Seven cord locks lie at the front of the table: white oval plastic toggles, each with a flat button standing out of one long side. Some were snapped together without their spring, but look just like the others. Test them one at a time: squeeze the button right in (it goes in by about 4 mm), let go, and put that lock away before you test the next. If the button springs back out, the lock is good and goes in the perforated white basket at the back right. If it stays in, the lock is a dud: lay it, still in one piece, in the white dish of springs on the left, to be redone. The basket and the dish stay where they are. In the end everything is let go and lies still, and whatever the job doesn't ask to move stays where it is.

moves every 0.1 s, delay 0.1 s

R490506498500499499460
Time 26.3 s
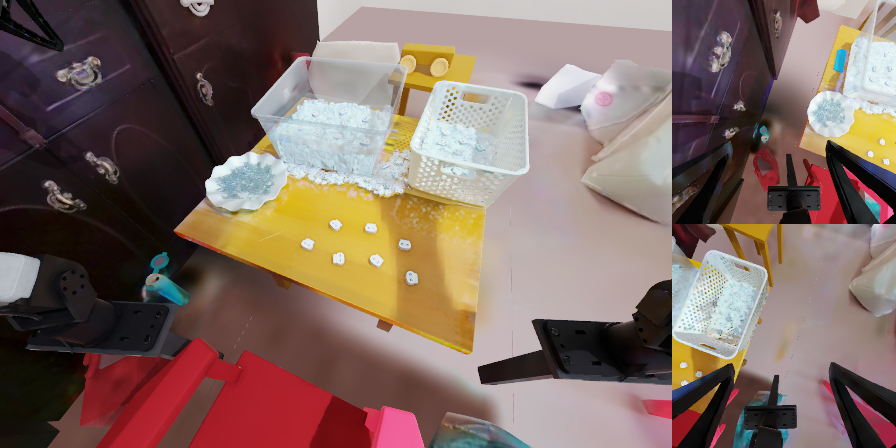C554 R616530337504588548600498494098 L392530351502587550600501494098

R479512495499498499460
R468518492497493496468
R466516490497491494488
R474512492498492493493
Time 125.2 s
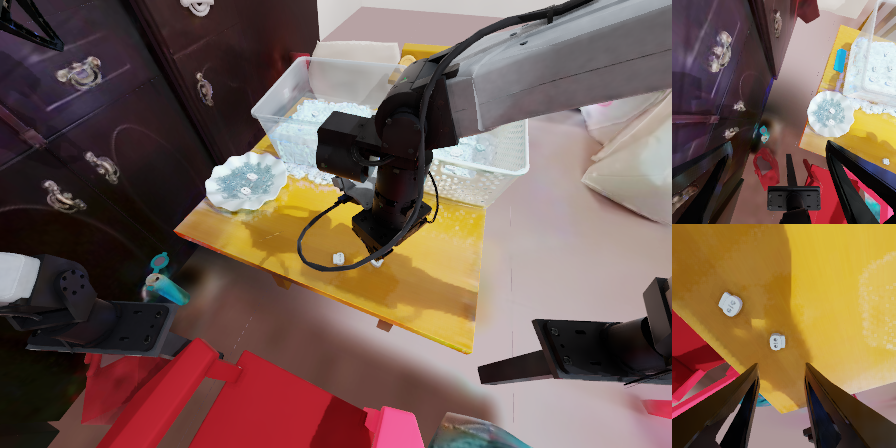C554 R516596307501600498578500563047 L392530351502587550600501494098

R495511500
R495511499
R495510499
R495510499
R496510500
R496510500
R495510500
R496510500
R496510500
R496510500
R495510500
R496510500
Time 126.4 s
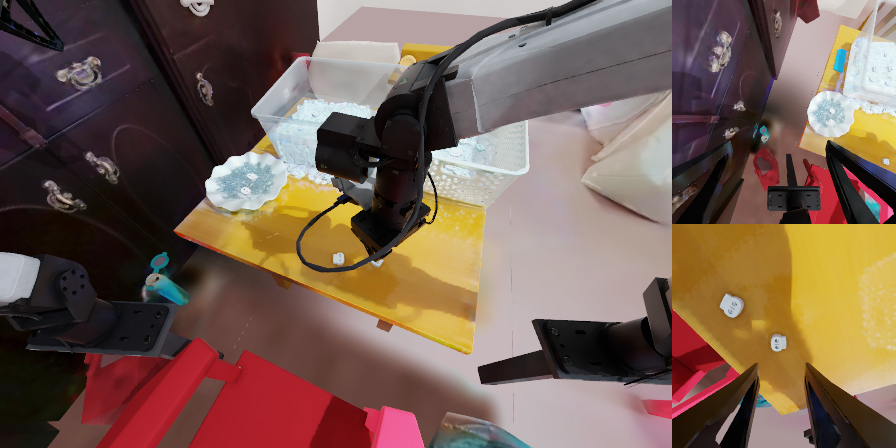C554 R516597307501600498578500563047 L392530351502587550600501494098

R496509500
R496506500
R496506500
R496506499
R496506499
R497506499
R497506500
R497506500
R497506500
R497506500
R496509500
R496511500500499499500
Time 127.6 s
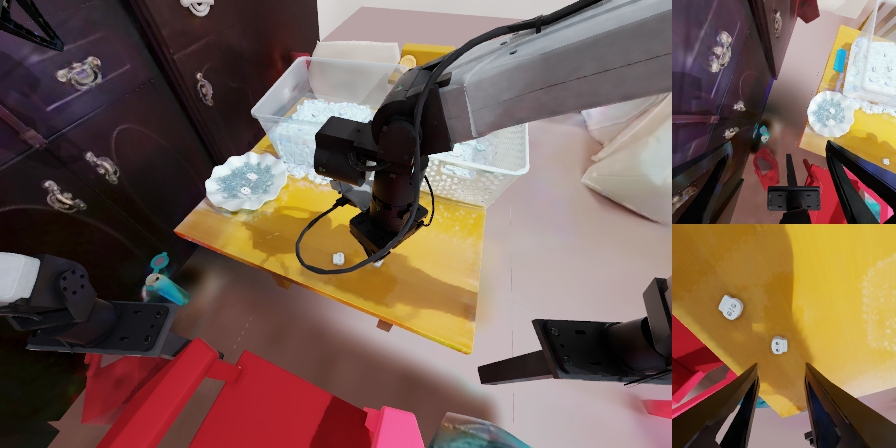C554 R516598307501600498578500563047 L392530351502587550600501494098

R497510500
R497510500
R497509500501498500500
R497509500
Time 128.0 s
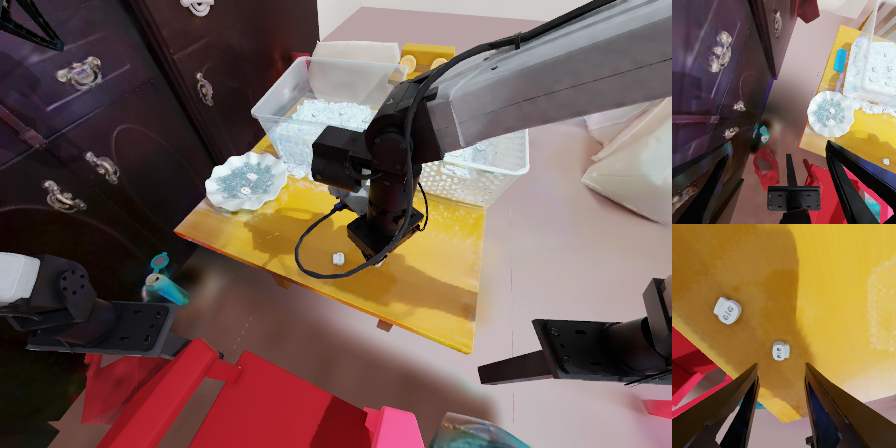C554 R515601307502600498577500563047 L392530351502587550600501494098

R498510500
R498511501
R499511501
R499512501
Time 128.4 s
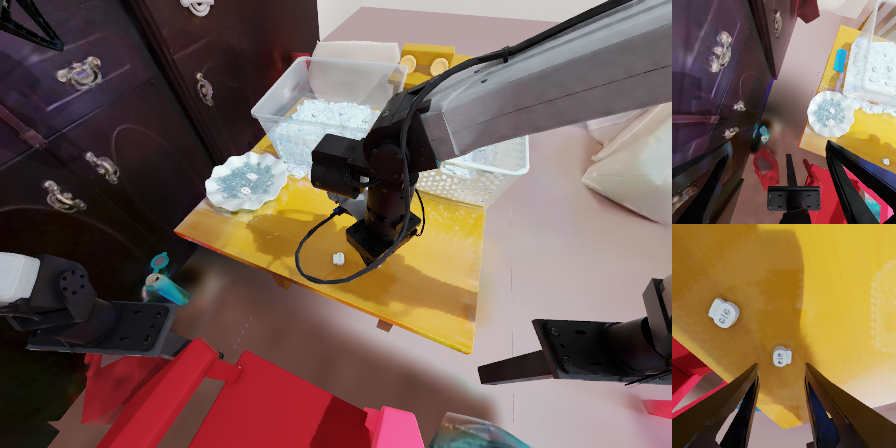C554 R515603307502600498577499564047 L392530351502587550600501494098

R499511501
R499511501
R498510501
R498510501
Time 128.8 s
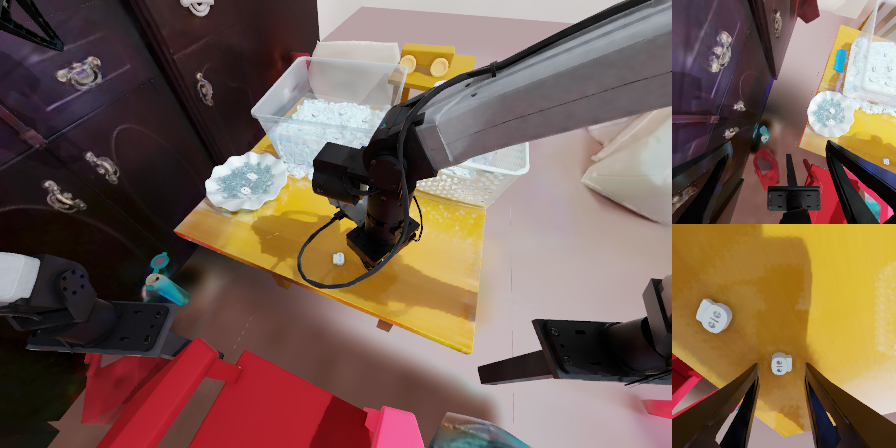C554 R515606307502600498577499564047 L392530351502587550600501494098

R498510501
R499510501
R500500500500500500500
R500500500
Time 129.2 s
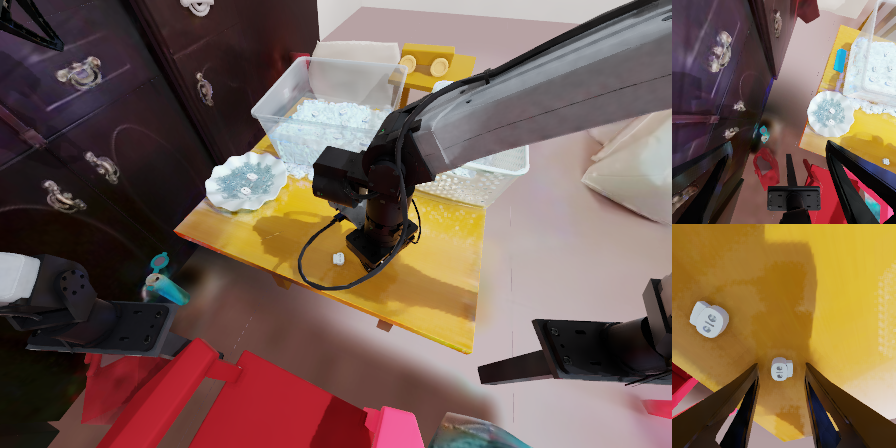C554 R515608307502600498577499564047 L392530351502587550600501494098

R500499500
hold
R499499500500500500462
R499499500500500500462
R499499500500500500479
R499500500500500501495
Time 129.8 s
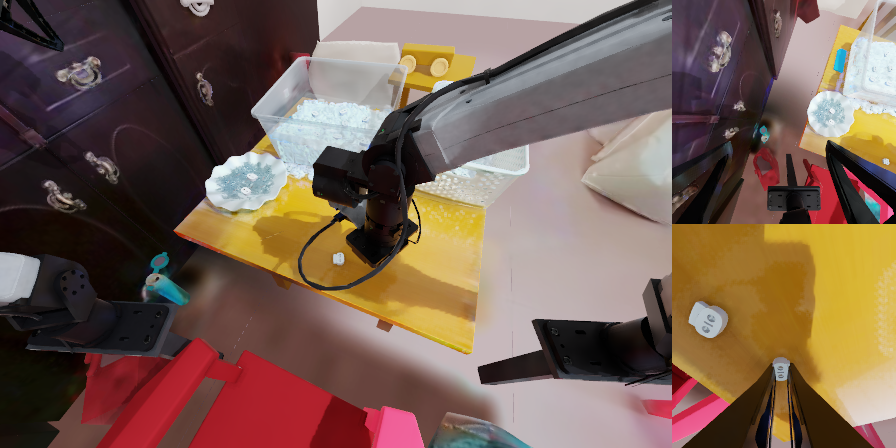C554 R515608307502600499577499564015 L392530351502587550600501494098

R499500500500500501495
R499500500500500501495
R499499500500500501504
hold
R499500500500500500518
R499500500500500500518
R498500499499500501513
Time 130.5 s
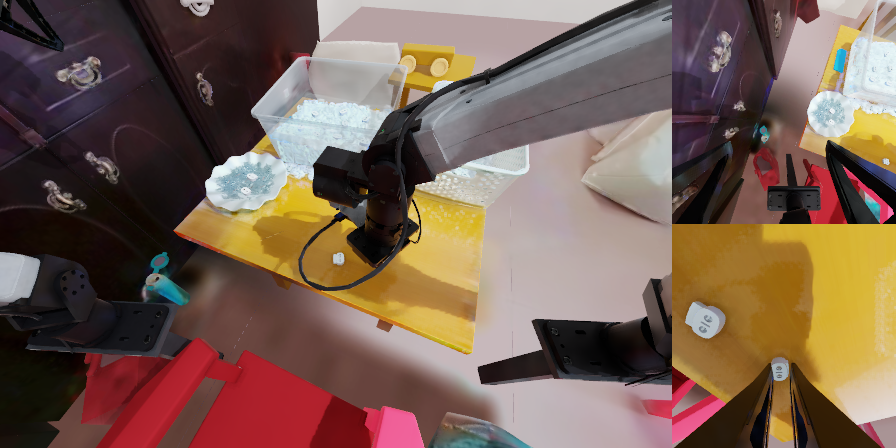C554 R515607307503600500577498564025 L392530351502587550600501494098

R498500499
R498500499
R498500499
hold
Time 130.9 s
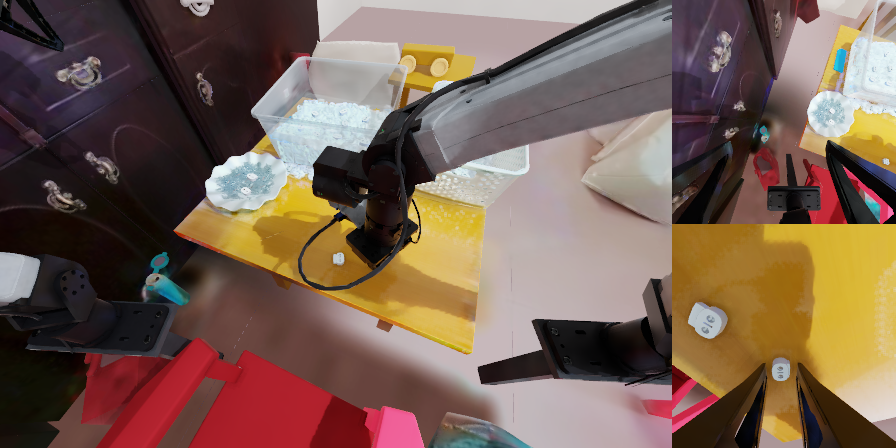C554 R515607307502600499577499564032 L392530351502587550600501494098

hold
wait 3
R499500500500500500478
R499500500500500500478
R500500500500500500487
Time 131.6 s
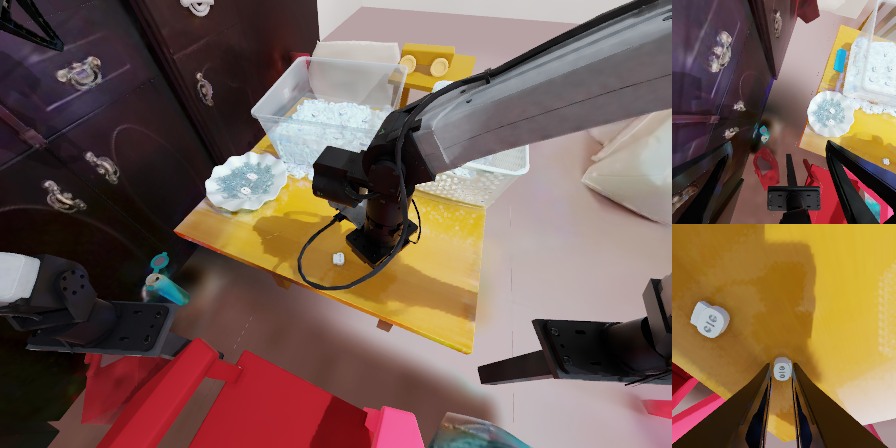C554 R515607307502600498577499564019 L392530351502587550600501494098

R500500500500500500495
R500500500500500500495
R500500500500500500495
R496488503501499501505
R492476506
R477462517504496507500
R465453528508494512500
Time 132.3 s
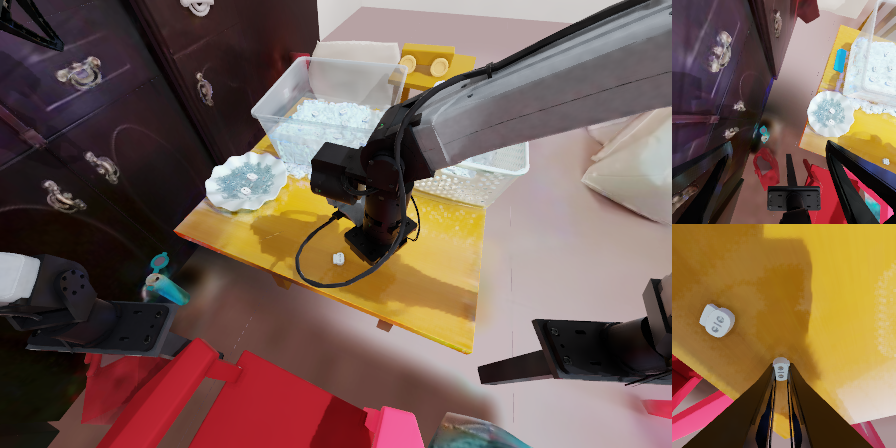C554 R513605308501600499577500564015 L392530351502587550600501494098

R463460530509492513500
R467469530509492511500
R470478530508492509500
R478488523507494505500
